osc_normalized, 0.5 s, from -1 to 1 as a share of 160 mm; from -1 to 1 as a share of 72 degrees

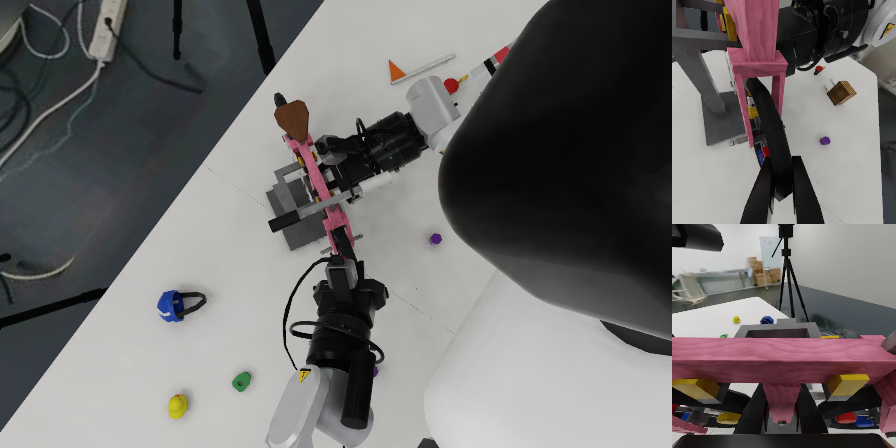R 325 -34 171, 49 80 -34, 85 -53 -4, 22. L 183 55 164, 35 -80 -49, -78 -54 33, 16. Camera 187 109 928, 9 -13 -99, -82 -57 0

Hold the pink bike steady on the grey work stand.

[0.000, 0.000, 0.000, 0.000, 0.000, 0.000, 1.00, 0.006, 0.000, 0.008, -0.018, 0.014, 0.011, 1.00]
